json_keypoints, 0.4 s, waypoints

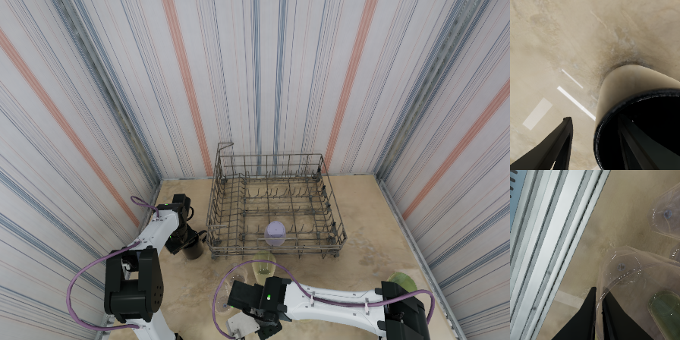R 93 57 100, -2 17 -99, 90 43 6, 7. L 338 347 84, 2 21 -98, 70 -70 -13, 39. Camera -57 44 898, 70 2 -72, -1 -100 -3
{"right": {"points": [94.8, 36.6, 217.9, 80.7, 51.4, 98.9, 104.9, 62.9, 100.5]}, "left": {"points": [335.0, 322.3, 200.9, 358.7, 326.7, 79.7, 317.2, 368.0, 87.4]}}

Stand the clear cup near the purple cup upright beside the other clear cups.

{"right": {"points": [96.8, 41.4, 200.6, 87.0, 58.8, 81.8, 105.3, 66.8, 83.2]}, "left": {"points": [334.5, 323.3, 200.8, 358.1, 327.0, 79.7, 317.3, 367.7, 86.9]}}
